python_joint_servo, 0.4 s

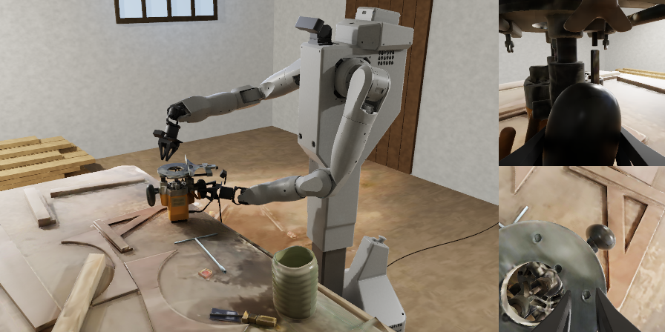R joints -40 -55 45 87 -32 -52 37, 672 -320 295, 37 34 -86, 68 -73 0, 21. L joints 15 -4 -64 -57 4 -29 -42, 525 -268 145, 92 -35 18, -35 -93 -3, 51. Camera 1022 1690 990, -33 -88 -34, -94 35 0
right.servo_j([-0.695, -0.960, 0.793, 1.521, -0.553, -0.910, 0.654])
right.gripper.move(0.021)
left.servo_j([0.265, -0.063, -1.115, -0.996, 0.076, -0.511, -0.727])
left.gripper.move(0.051)

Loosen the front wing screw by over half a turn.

right.servo_j([-0.680, -0.956, 0.807, 1.517, -0.572, -0.878, 0.618])
right.gripper.move(0.020)
left.servo_j([0.285, -0.095, -1.169, -0.953, 0.100, -0.526, -0.808])
left.gripper.move(0.011)
